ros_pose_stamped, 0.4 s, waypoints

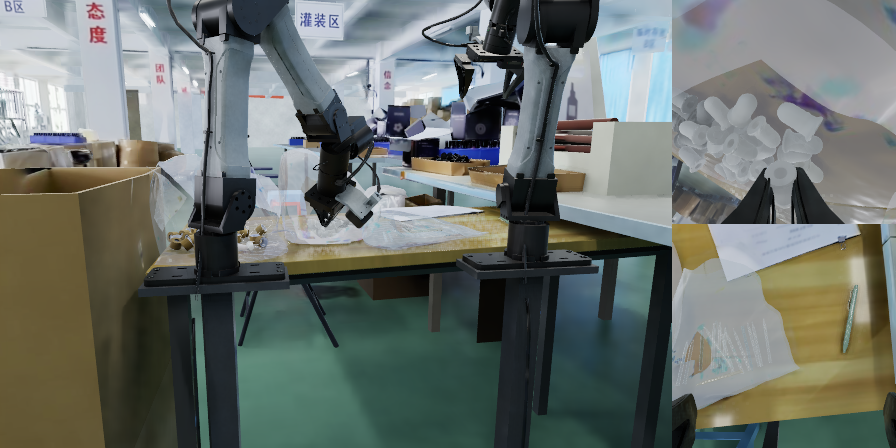R 275 -294 310, 48 0 -88, 2 -100 1, 98. L 287 45 40, 56 1 -83, -65 64 -42, 12. Camera -692 178 220, 97 -15 -19, -15 -99 0
right_pose: {position: {x: 0.2749, y: -0.2939, z: 0.3103}, orientation: {x: 0.969, y: 0.010, z: 0.245, w: 0.001}}
right_gripper: {position: 0.0978}
left_pose: {position: {x: 0.2867, y: 0.0447, z: 0.0405}, orientation: {x: -0.409, y: 0.865, z: -0.118, w: 0.266}}
left_gripper: {position: 0.0125}

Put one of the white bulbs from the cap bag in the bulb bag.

right_pose: {position: {x: 0.2748, y: -0.2939, z: 0.3107}, orientation: {x: 0.970, y: 0.009, z: 0.242, w: 0.000}}
right_gripper: {position: 0.0981}
left_pose: {position: {x: 0.2834, y: 0.0543, z: 0.0299}, orientation: {x: -0.417, y: 0.864, z: -0.102, w: 0.261}}
left_gripper: {position: 0.0093}
